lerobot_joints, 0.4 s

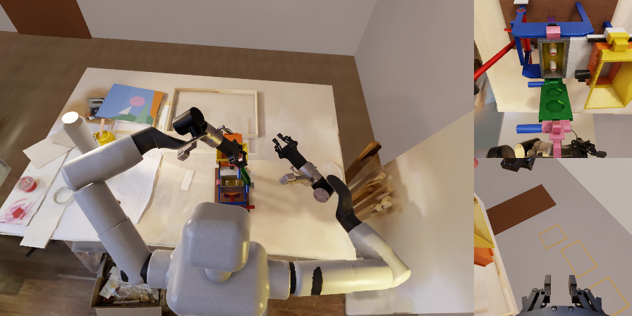R joints 39 75 -49 -110 9 -23 -13, 497 -173 297, 66 70 28, 12 -47 88, 24. L joints -137 32 113 -92 83 -46 45, 384 -42 319, 7 -64 -77, 100 10 0, 40. Camera -195 -36 1152, 57 1 -82, 6 -100 3
{"right_j1.pos": 39.1, "right_j2.pos": 74.9, "right_j3.pos": -48.6, "right_j4.pos": -109.8, "right_j5.pos": 9.3, "right_j6.pos": -23.4, "right_j7.pos": -12.8, "right_grip.pos": 34, "left_j1.pos": -137.4, "left_j2.pos": 31.5, "left_j3.pos": 112.6, "left_j4.pos": -91.7, "left_j5.pos": 83.4, "left_j6.pos": -45.5, "left_j7.pos": 45.0, "left_grip.pos": 56}

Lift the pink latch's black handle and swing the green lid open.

{"right_j1.pos": 39.1, "right_j2.pos": 74.9, "right_j3.pos": -48.6, "right_j4.pos": -109.8, "right_j5.pos": 9.3, "right_j6.pos": -23.4, "right_j7.pos": -12.8, "right_grip.pos": 35, "left_j1.pos": -136.4, "left_j2.pos": 27.5, "left_j3.pos": 111.5, "left_j4.pos": -89.1, "left_j5.pos": 81.1, "left_j6.pos": -45.8, "left_j7.pos": 42.7, "left_grip.pos": 40}
